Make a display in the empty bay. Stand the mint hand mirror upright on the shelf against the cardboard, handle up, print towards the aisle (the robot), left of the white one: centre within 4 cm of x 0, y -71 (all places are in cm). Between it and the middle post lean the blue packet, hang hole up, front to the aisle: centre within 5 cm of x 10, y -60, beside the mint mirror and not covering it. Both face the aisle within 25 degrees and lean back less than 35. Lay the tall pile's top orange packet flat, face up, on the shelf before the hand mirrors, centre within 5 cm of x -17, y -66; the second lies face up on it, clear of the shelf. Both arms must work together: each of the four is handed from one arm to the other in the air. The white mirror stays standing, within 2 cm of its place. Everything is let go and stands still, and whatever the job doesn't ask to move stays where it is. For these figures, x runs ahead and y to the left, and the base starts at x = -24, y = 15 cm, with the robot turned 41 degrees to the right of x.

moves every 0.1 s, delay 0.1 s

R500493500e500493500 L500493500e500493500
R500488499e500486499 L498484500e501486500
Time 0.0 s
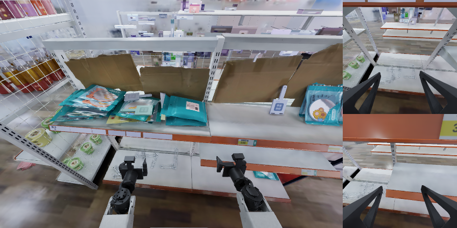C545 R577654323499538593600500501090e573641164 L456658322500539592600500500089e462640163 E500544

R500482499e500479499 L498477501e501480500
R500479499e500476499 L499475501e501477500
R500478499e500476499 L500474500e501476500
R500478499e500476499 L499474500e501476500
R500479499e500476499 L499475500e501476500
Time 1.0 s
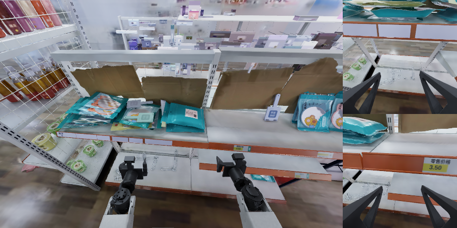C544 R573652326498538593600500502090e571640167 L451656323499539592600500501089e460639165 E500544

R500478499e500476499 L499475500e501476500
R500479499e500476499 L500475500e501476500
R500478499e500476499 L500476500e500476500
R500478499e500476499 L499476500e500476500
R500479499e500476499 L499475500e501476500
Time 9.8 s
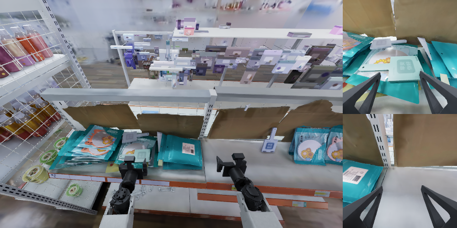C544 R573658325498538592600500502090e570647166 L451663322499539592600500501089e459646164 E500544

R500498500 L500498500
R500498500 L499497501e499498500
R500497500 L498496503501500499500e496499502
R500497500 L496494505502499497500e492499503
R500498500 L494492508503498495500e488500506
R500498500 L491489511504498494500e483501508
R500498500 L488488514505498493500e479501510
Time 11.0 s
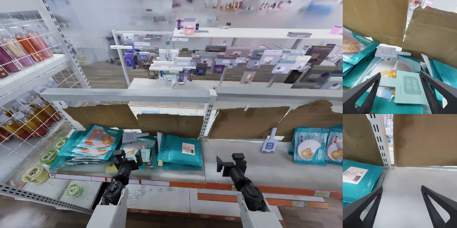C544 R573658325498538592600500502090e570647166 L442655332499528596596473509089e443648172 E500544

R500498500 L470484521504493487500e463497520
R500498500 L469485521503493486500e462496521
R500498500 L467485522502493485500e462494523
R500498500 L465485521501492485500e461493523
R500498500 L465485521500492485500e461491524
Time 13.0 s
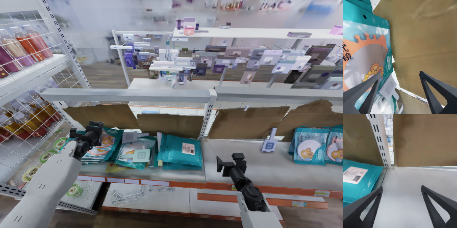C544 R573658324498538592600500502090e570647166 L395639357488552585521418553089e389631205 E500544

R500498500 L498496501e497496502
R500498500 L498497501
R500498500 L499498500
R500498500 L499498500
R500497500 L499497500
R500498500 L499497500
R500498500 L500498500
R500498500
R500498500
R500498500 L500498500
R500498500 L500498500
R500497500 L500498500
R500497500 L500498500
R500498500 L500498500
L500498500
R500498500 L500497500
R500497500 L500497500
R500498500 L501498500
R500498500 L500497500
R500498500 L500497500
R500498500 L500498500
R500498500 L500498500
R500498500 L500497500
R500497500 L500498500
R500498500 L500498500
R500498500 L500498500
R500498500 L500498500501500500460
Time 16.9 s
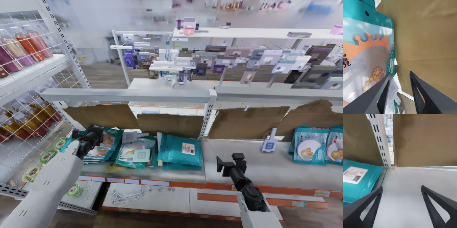C544 R573658324498538592600500502090e570647166 L394649360488553584520419555044e390631206 E500544

R500498500 L495528498
L494528496
R500498500 L496517488e508503486
R500498500 L498510479e506500479
R500498500 L501510470
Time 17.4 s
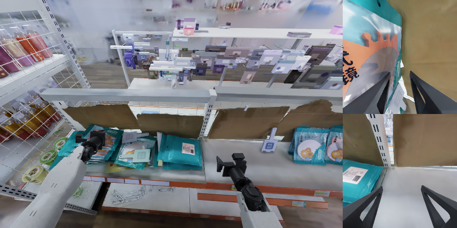C544 R573658324498538592600500502090e570647166 L392655358488549586520416551044e393633203 E500544

R500498500 L501509469
R500498500 L502508469
R500497500 L502508469497499500500
R500498500 L501508468497499500500
R500498500 L501508469497499500500
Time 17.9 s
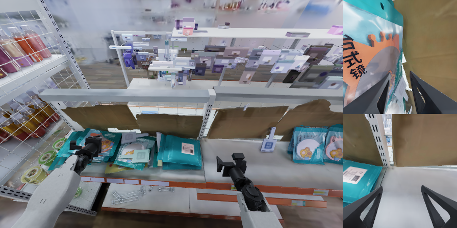C544 R573658325498538592600500502090e570647166 L392654347488549586521416550044e393631191 E500544

R500498500 L501508469496500499500
R500497500 L501508469496500499500
R500498500 L503501474496499499500
R500498500 L505495479497499500500
R500498500 L504480482499500500500
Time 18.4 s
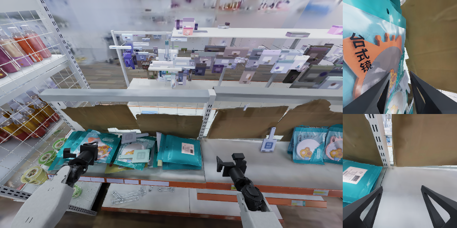C544 R573658325498538592600500502090e570647166 L393653336487551585521418553044e394629180 E500544

R500498500 L501467483502500500500e506496482
R500497500 L488469470507499500500e516494464
R500498500 L481479457511499500500
R500498500 L475493445511499500500e535490437
R500498500 L471500439510499500500e545491436
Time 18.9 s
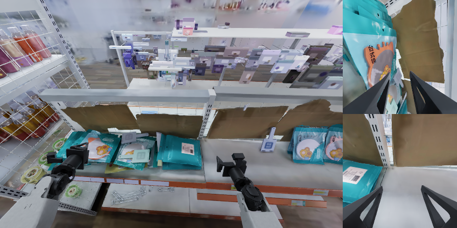C544 R573658325498538592600500502090e570647166 L387640323487540591521412542044e400627167 E500544

R500498500 L475511446512500500500e550497447
R500498500 L482524456513501499500e549502461
R500497500 L490530474509502499500
R500498500 L490529488504500499500
R500498500 L496512503e515512508
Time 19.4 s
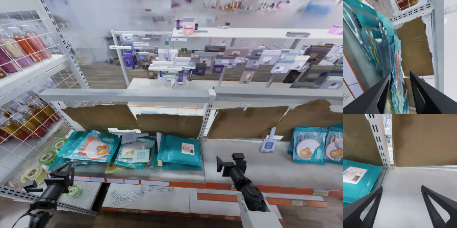C544 R572658325498538592600500502090e570647166 L378651306487524596521406526044e417628151 E500544

R500498500 L499499509e515515513
R500498500 L499494508
R500497500 L501497503
R500498500
hold
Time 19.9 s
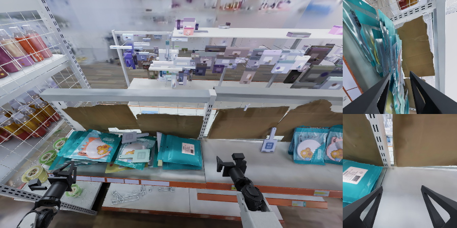C544 R573658325498538592600500502090e570647166 L378649309488521597521405524044e419632155 E500544

R500498500
R500497500
R500498500
hold
R500498500
R500497500
R500498500
R500498500 L499498499
R500498500
R500498500
R500498500 L500497500
R500498500 L500498500
R500498500 L500498500
R500497500 L500498500
R500498500 L500497500
R500498500 L500497500
R500498500 L500498500
R500498500
R500498500 L500498500
R500498500 L500498500
R500497500 L500498500
R500498500 L499499505500502500494
R500498500 L497500510500504499494
R500498500 L494502519500506498495
R500498500 L492502527501507498500e484507528
R500498500 L494499529501504499500e488509529
R500498500 L498498528
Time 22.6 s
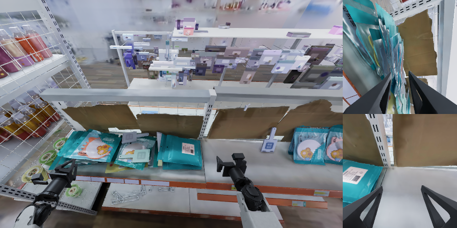C544 R573658325498538592600500502090e570647166 L375652317496522597522405523038e414633160 E500544

R500497500 L500498520
R500497500 L500498514
R500498500 L498498506
R500498500 L498498503
R500498500 L499498501
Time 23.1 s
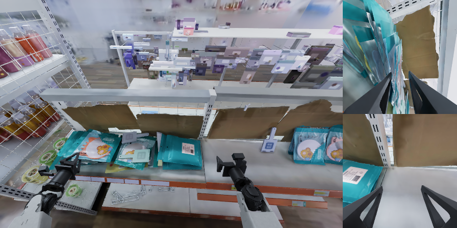C544 R573658325498538592600500502090e570647166 L376652322497522598522405522038e413636167 E500544

R500498500 L499498501
R500498500 L499497501
R500498500 L499497501
R500498500 L499498501
R500498500 L500498500
R500498500 L500498500
R500498500 L500498500
R500497500 L500497500
R500498500 L500498500
L500498500
R500498500 L500497500
R500497500 L500498500
R500498500 L500498500
L500498500
R500498500 L500498500
R500497500 L500498500
R500497500 L500498500
R500498500 L500498500
R500498500 L500498500
R500498500 L500498500
R500498500 L500497500
R500498500 L500498500
R499497499501499500466 L501498500500500500461
R499497499502498501466 L500497500500500500461
R498496498504497502480 L500498500500500500475
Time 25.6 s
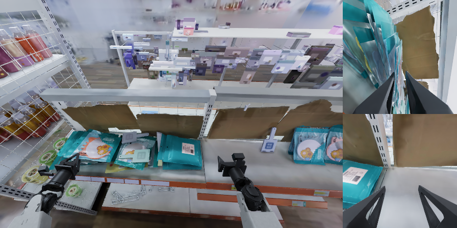C544 R572658325497536593600501503056e571647165 L375652322497522598522405522010e413636167 E500544

R498495496505495502500 L500498500500500500491
R497494494507493502500 L500498500500500500491
R497495493509492503500 L500498500500500500491
R496494492511490504500 L500492498
R495493491512488504500 L500486496
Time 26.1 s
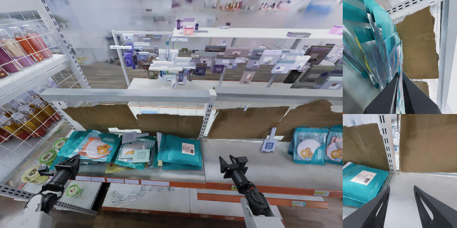C544 R569654323483521596598506516056e575645162 L375652322497522598522405522010e412635166 E500544

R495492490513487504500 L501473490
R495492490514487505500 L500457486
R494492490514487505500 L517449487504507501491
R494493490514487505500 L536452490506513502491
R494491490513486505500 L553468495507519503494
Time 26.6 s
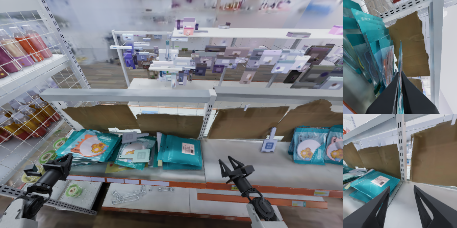C544 R565649317460493591591508541056e584643160 L380634318503519598525405518000e411632162 E500544

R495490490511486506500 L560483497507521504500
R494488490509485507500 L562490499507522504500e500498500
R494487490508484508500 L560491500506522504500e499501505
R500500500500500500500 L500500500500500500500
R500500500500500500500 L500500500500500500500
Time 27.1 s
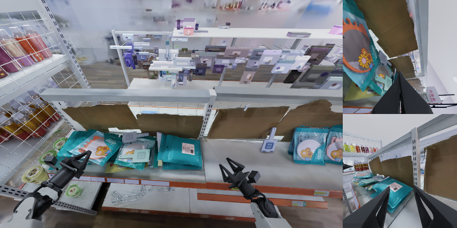C544 R564646314444478580580508559056e591642162 L406630317533512594532405500000e410630160 E500544

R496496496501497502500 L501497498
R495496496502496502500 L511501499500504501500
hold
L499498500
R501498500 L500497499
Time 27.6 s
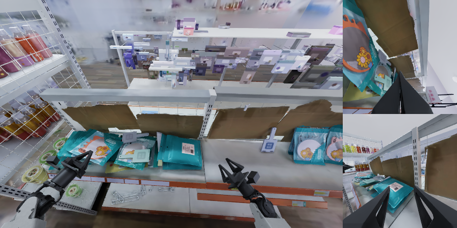C544 R562646312443475578578511561056e592642162 L405631317532510594531405500000e410631160 E500544

R501498500 L500498499
R501497501 L500498500
R500498500
R500498500
L500498500
hold
R500498500 L497501496499500499538
R500498500 L494504493497499498538
R500498500 L487512484493497497530
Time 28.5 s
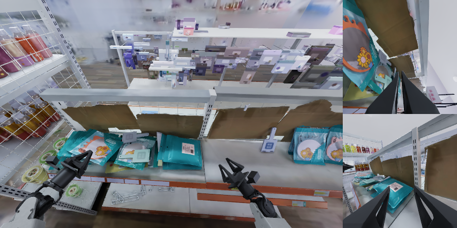C544 R562646312442475578578510561056e592642162 L404631316532512594532405501027e411630158 E500544

L482519477490496496510e514495484
R500498500 L477529471488495496500e517495481
R500498500 L476535470487494494500
R500498500 L482539481491496496500
R500498500 L489540492495498498500
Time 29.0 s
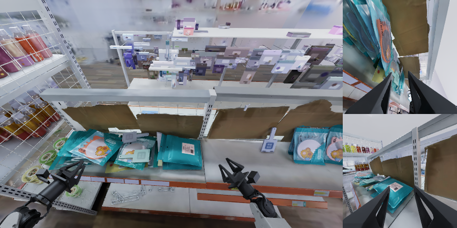C544 R562646312442475578578510561056e592642162 L394645304526527593525405521036e415629153 E500544

R500498500 L494528506e506509511
R500498500 L501518514e504511516
R500498500 L502505515
R500497500 L502499511
R500497500 L501497506
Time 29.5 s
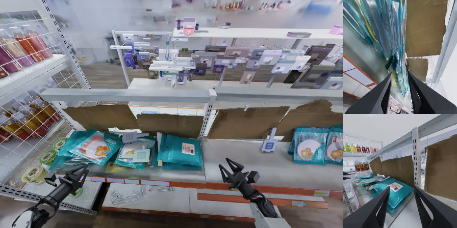C544 R562646312442475578578510561056e592642162 L393655308526529592524406523036e416631156 E500544

R500498500 L500497503
R500498500 L501497501
R500498500 L501497501
R500498500 L501497501
R500497500 L500498501
R500498500 L500498500
R500498500 L500497500
R500498500 L500498500
R500498500 L500498500
R500498500 L500498500
R500498500 L500497500
R500498500 L500498500
R500498500 L500498500
R500498500 L500498500
R500498500 L500498500
R500498500 L500498500
R500498500 L500498500
R500498500 L500498500
R500498500 L500498500
R500498500 L500498500
R500498500 L500497500
R500498500 L500498500
R500498500 L500498500
R500497500 L500498500
R500497500 L501499505
R500498500 L503500509
R500498500 L505501517500500499500
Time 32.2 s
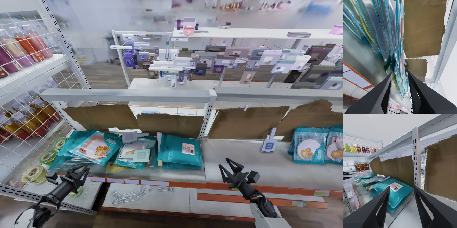C544 R562646312442475578578510561056e592642162 L394655310526528593524405522036e416633158 E500544

R500498500 L505501522
R500498500 L505500523
R500498500 L505499522
R500497500 L503499516e492501513
R500498500 L501499511e493498508
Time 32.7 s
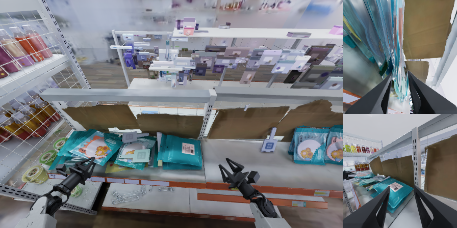C544 R562646312442475578578510561056e592642162 L397657320526527593523405522036e415636165 E500544

R500498500 L499498505
R500497500 L499499501
R500497500
R500498500 L499498499
L499498500
R500498500
R500498500
R500498500
R500498500
R500498500
R500498500
R500498500
R500497500 L500498500
R500498500
R500498500 L499498500
R500498500 L500498500
R500498500
R500498500 L500498500
R500498500 L500497500
R500498500 L500497500
R500498500 L500498500
R500498500 L500498500
R500498500 L500497500
R500498500 L500498500
R500498500
R499497500 L500498500501500499464
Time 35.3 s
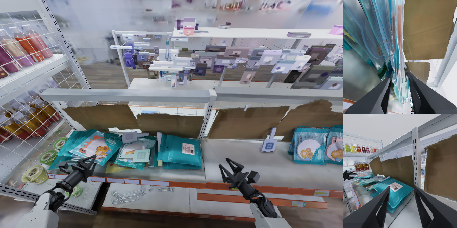C544 R562646312443475578579510561056e592642162 L397657321526528592524405522036e413636167 E500544

R499497499501499500500 L500498500501500499464
R498496498502497501500 L500498500500500500477
R498495497503496501500 L500499500499500500491
R498494497505494501500 L500498500500500500491
R497492496506493502500 L500498500500500500491
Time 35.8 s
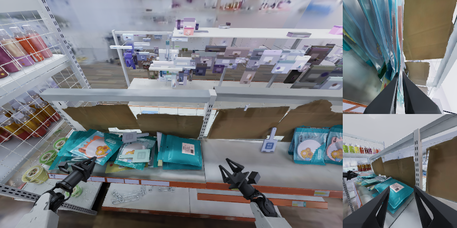C544 R561645311439472574575508565056e594642164 L396657321526527593523405521009e413636167 E500544

R497492496507492502500 L500493498
R495491495508490502500 L500487496
R494490494509488503500 L501475491
R495488494509487503500 L500462488
R494488493505486504500 L514453485504506500491
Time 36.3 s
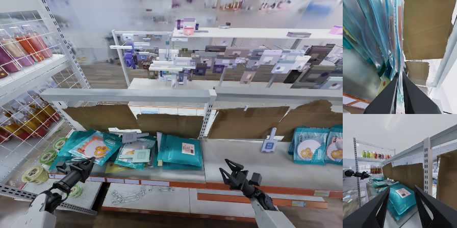C544 R559641307428459556561501579056e599643169 L396651318525530592523406524009e412634164 E500544

R493488493501485505500 L529452485507511501491
R494488493496486505500 L547466487509516502491
R494490493492487505500 L556479490511519502491
R495490493489488504500 L558489492511521502491e483485497
R494490492488489504500 L560491493511521502491e475482501
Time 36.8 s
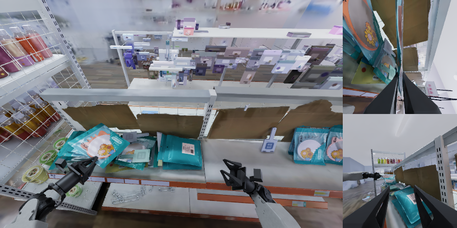C544 R556637304421456543541514590056e607642174 L417639312548518586530405504009e409630160 E500544

R495491493487490504500 L557488493511521503491
R496493493486491503500 L555488493511521504491
R495493494485491503500 L557487494511521502491e469486519
R496493494485492503500 L559486495512521502491e464484525
R496493494486493503500 L560486494512523503492
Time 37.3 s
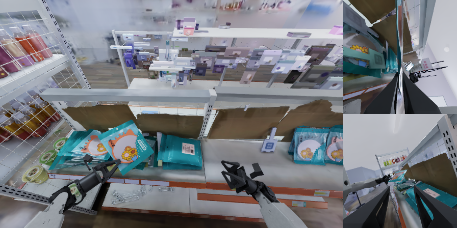C544 R554634302417461540525538589056e615638174 L445638308575508566530407477009e399625165 E500544

R496494494487493502500 L558485494512523503491
R496494494488493502500 L556483496512521502492
R496494495488494502500 L556485496513520501492e475494546
R497494496489495502500 L556485496513521501492e476495552
R497495496490495502500 L555485495513522503492
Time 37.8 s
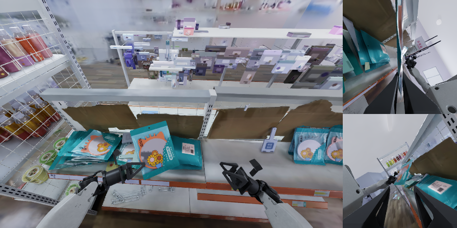C544 R552633300414466539514557581056e620635173 L474637303593503536521414453009e388624182 E500544

R498495496492495502500 L555485497513522503492e493507557
R498495497493496501500 L559483496513523501492e500511560
R498496497494497501500 L558486495512522502492e503511560
R498495497494497501500 L556486495512522502492e506511559
R498496498495497501500 L548486497511519501492e506508555
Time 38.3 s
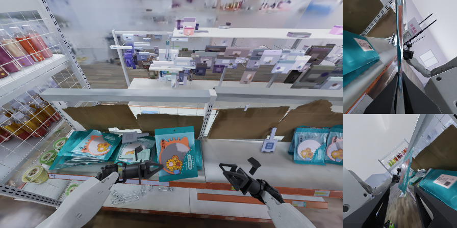C544 R552632298413469538508567574056e623633173 L493636301599505512512422438009e386627200 E500544

R498496498497498501500 L542486498510517501492e507506550
R499497499 L532487499508513500492e505503540
R499497499498499501500 L522487500506509500492e503500530
R499497499 L510488502504504499492
R499497499 L502490502
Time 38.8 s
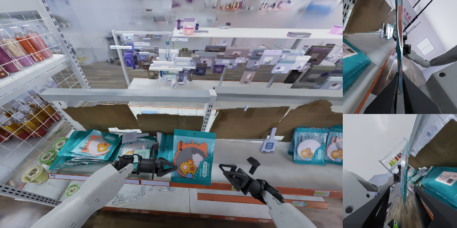C544 R552631298412470537506570571056e623633173 L505634301600507497503429430009e387629214 E500544

R499497499 L500493500
R500497499 L500493498
R500498500 L500494498
L501495499
R500498500 L501495500
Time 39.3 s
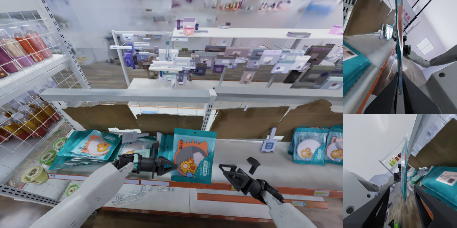C544 R551631298412469537505570571056e623633173 L505634301600507496502429430009e387629215 E500544

R500498500 L500496500
R500498500 L500496499
R500498500 L500497499
R500498500 L500497500
R500498500 L500497500
R500498500 L500498500
R500498500 L500498500
R500498500 L500498500
R500498500 L500498500
R500498500 L500498500
R500498500 L500498500
R500498500 L500498500
R500498500 L500498500
R500497500 L500498500
R500498500 L500498500
R500498500 L500498500
R500498500 L500498500
R500498500 L500498500
R495497503 L500498500
R491497505501500500500 L500498500
R481496509503499501500 L500498500
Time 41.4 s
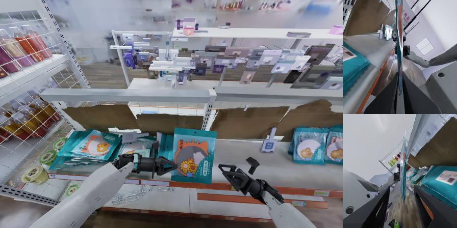C544 R550631298412470537505571571056e622634174 L505633301600506496502429429009e387629215 E500544

R476493514504499501500 L500498500
R475491515 L500498500
R478489513 L500498500
R485490508 L500498500
R490492505 L500498500
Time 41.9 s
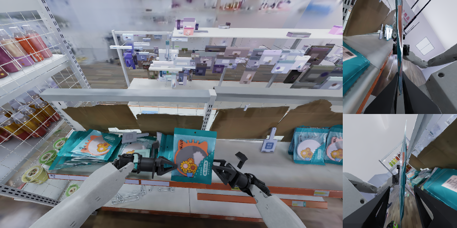C544 R539629303412468535504569573056e618639180 L505633301600506496502429429009e387629215 E500544

R495495502 L500498500
R497497501 L500498500
R499497501 L500498500
R499497501 L500498500
R499497501 L500497500
R499498500 L500498500
R500498500 L500498500
R500498500 L500497500
R500497500 L500498500
R500498500 L500498500
R500498500 L500498500
R500498500 L500498500
R500498500 L500498500
R500497500 L500498500
R500498500 L500498500
R500498500 L500498500
R500498500 L500498500
R500498500 L500498500
R500498500 L500498500
R500498500 L500498500
R500498500 L500498500
R500498500 L500498500
R500498500 L500498500
R500498500 L500498500
R500498500 L500498500
R500498500500500500460 L500498500
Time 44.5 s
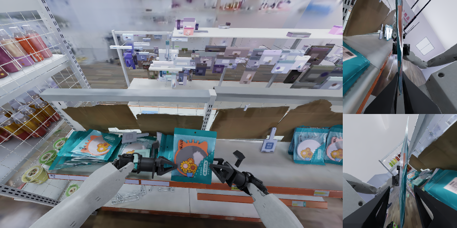C544 R538629304412468535504568573056e617640181 L505633301600506496502429429009e387629215 E500544

R500498500500500500460 L500498500
R500498500500500500460 L500498500
R500497500500500500479 L500498500
R500497499501500500491
R500497499501500500491
